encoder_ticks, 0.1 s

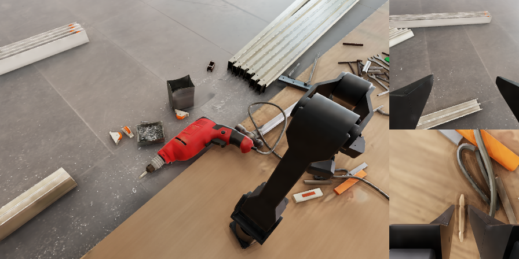R joints -71 101 56 -41 11 71, 67 -526 20, -16 -13 -98, -61 79 0, 18. L joints 0 70 74 -43 1 0, 356 230 295, 77 -1 -64, 0 -100 1, 86. Camera -81 -45 651, 53 -27 -81, -46 -89 0
1239,3196,2687,1579,2176,2853,18,2053,2846,2889,1553,2060,2046,86

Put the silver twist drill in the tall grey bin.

1236,3206,2678,1599,2177,2851,7,2053,2846,2889,1553,2060,2046,86
